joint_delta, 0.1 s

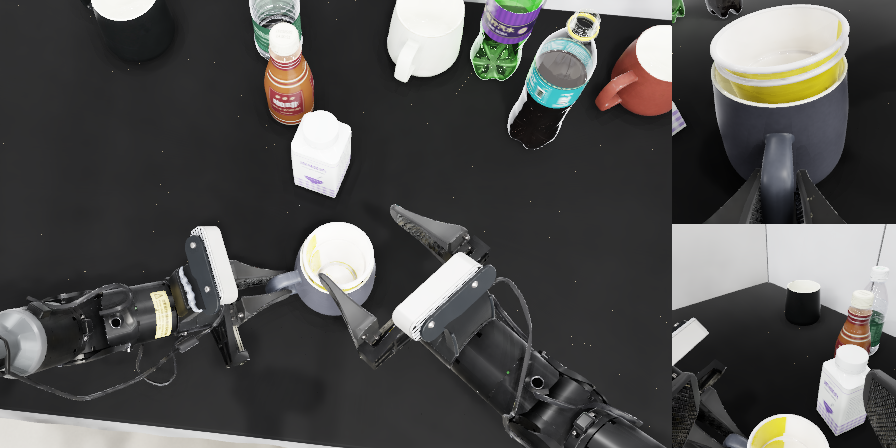R joints 47 64 -28 0 -21 -1, 239 -45 224, 65 74 -18, 75 -66 -1, 85. L joints -28 91 -23 51 -42 -17, 243 50 64, 38 -80 -47, -92 -40 -6, 15. Camera 21 -33 887, 34 3 -94, 8 -100 0

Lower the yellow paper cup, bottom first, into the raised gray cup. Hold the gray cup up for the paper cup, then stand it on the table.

R503479504523522478499 L506518514484458526485
